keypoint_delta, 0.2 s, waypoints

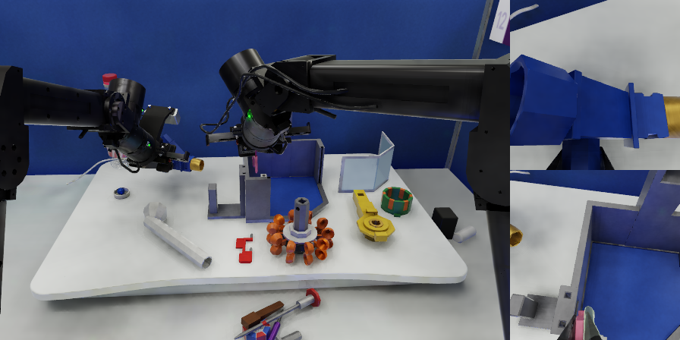R -1 312 656, -13 65 75, 98 -1 18, 4. L -189 396 745, 24 72 65, 94 -1 -34, 22. Camera 465, 0 48 88, 100 0 0

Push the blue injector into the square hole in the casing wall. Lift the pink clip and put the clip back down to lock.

R521494494479504487469505491 L528490472459507509499507489
